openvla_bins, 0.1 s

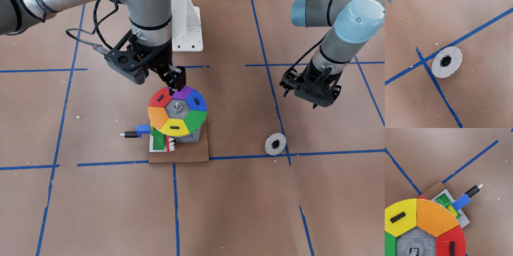R -85 -109 623, -5 43 90, -83 -52 20, 82. L 325 -84 749, 0 42 91, -89 -41 19, 88. Camera 804, 4 -43 -90

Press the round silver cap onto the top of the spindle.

128 128 128 128 128 128 253 128 128 128 128 128 128 254
